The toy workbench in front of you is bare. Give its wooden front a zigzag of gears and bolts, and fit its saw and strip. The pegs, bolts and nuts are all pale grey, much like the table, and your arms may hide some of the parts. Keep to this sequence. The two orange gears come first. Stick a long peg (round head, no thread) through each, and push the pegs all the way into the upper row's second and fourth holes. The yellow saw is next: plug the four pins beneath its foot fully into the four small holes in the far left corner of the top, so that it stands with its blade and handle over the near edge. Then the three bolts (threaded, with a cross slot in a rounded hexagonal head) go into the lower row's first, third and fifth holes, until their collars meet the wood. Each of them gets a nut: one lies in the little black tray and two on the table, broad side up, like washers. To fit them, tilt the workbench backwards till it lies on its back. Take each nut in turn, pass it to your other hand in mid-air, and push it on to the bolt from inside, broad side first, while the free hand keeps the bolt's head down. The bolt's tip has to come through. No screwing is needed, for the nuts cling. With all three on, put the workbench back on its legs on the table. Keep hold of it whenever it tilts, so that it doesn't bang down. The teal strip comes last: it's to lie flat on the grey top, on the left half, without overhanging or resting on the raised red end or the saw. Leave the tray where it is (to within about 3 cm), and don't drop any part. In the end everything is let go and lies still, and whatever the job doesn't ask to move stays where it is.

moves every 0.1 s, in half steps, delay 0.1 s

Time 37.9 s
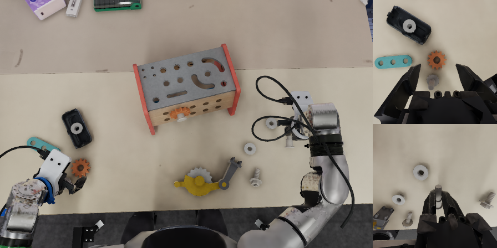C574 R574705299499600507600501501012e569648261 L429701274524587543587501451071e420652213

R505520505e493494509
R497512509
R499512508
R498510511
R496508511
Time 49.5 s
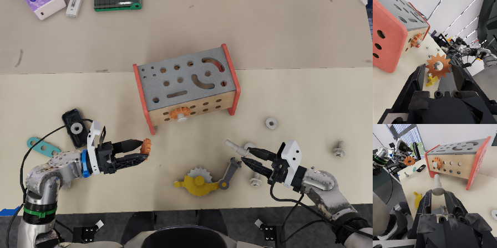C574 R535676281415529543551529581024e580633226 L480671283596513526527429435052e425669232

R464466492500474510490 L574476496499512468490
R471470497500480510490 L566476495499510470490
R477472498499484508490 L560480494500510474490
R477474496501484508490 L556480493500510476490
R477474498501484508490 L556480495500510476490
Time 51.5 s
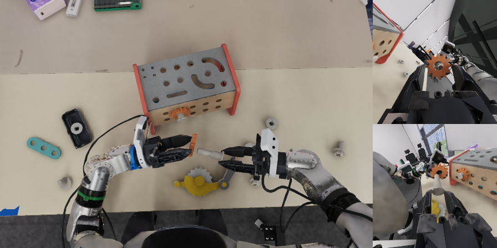C574 R521667278403520514521536591024e578630236 L506665285595475516491425434052e442683240

R503494504 L505494493
R502498502 L503494495
R500500502 L500496498
hold
hold
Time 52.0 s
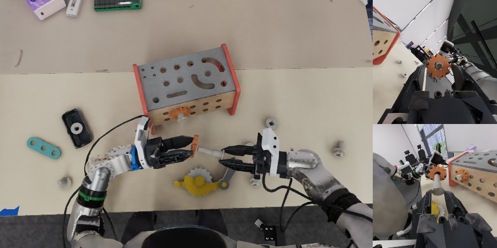C574 R521666278403519515521535591024e578630236 L506664284595474515489425434052e443683240

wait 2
R493502505
R487504510
R478502512
R474500512
R469498511
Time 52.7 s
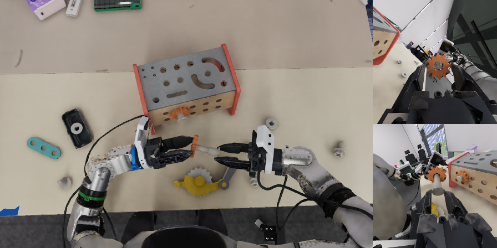C574 R517666280403520515521535591024e576629240 L506664284595474515489425434052e443683240

R471498509
R477498506
R485498505
R488498502
R490498502
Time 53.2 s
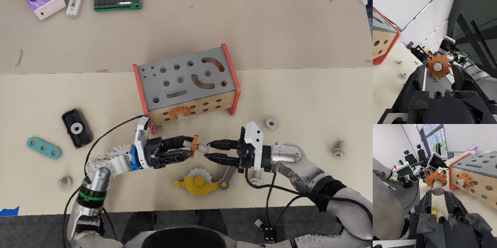C574 R513666282403520515521535591024e575629243 L506664284595473515489425434052e443683240

R490498502
R488498502e502510502
R486498504e503512504
R484498503
R486494502506494497490 L504500497
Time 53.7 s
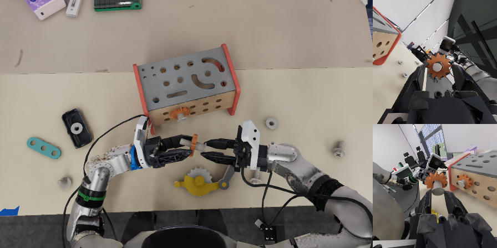C574 R511666283403518517522537590024e575630244 L506664284595474516491426434052e443683240

R489498498504494499490 L505502493
R491500495 L507504491498506500490
R493500495 L507502491498506500490
hold
hold
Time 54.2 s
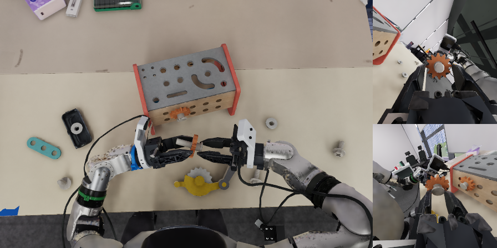C574 R509665282403518514520536591024e574630245 L506664284595474515489425434052e443683240

hold
hold
L500500500500500500521
L500500500500500500521
L500500500500500500517
